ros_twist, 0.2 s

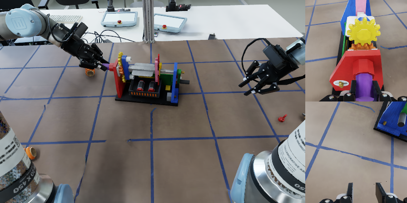R 449 -365 128, 0 59 -81, 97 21 15, 38. L 583 188 155, -11 -74 -66, -98 18 -4, 27. Camera -16 -11 612, 65 0 -76, -2 -100 -2

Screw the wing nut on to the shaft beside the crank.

right_twist: {linear: {x: -0.094, y: -0.238, z: -0.051}, angular: {x: -0.90, y: -0.12, z: 0.39}}
right_gripper: {position: 0.038}
left_twist: {linear: {x: 0.000, y: 0.000, z: 0.000}, angular: {x: 0.00, y: 0.00, z: 0.00}}
left_gripper: {position: 0.000}
